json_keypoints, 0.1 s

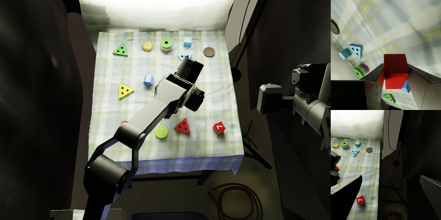R 356 -252 294, 77 -2 -64, 0 -100 2, 86. L 491 4 64, 59 -2 -81, -67 54 -50, 25. Camera 52 53 846, 41 -2 -91, -2 -100 1
{"right": {"points": [263.0, -250.3, 370.7, 355.8, -199.4, 293.3, 355.6, -305.2, 295.7]}, "left": {"points": [420.0, 6.1, 161.0, 475.6, 16.2, 52.8, 505.8, -8.2, 75.4]}}

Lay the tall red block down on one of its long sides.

{"right": {"points": [263.1, -250.3, 370.9, 355.9, -199.4, 293.5, 355.7, -305.2, 295.9]}, "left": {"points": [431.2, 0.6, 155.6, 491.1, 14.5, 52.1, 502.4, -0.6, 58.5]}}
